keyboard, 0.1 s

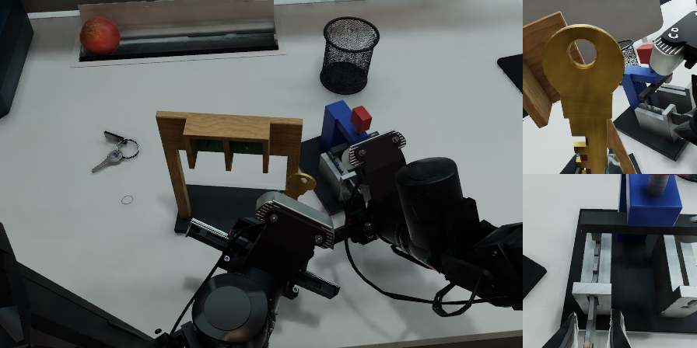R 130 565 388, -34 57 75, 90 -2 43, 25. L 22 478 316, 27 6 96, 90 36 -27, 16. Camera 611, 0 80 60, 100 0 0

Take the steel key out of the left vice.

L> a6 f2 w1 k1 q2 l3 x16
